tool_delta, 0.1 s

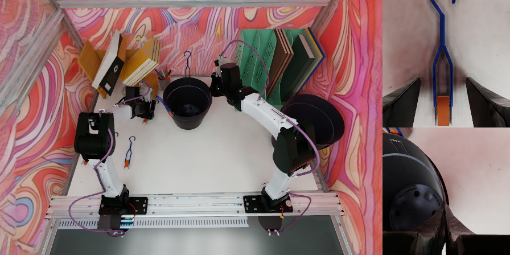R 87 650 594, -35 48 80, 94 20 29, 1. L -241 831 576, 21 76 62, 95 0 -32, 57. Camera 849, -1 86 50, 100 1 0

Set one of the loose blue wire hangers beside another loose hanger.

R500501499500500499499 L494500502500498500501
